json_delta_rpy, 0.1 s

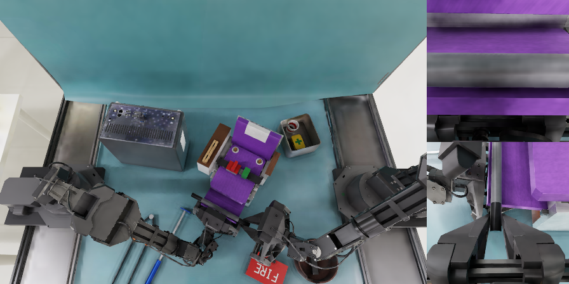R -96 -76 111, 34 68 -65, 89 -45 -1, 11. L 2 -32 25, 85 -46 -25, -47 -88 0, 26. Camera -189 14 860, 42 1 -91, 1 -100 0

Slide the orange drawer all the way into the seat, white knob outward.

{"right": {"grip": 0.08}, "left": {"grip": 0.39}}
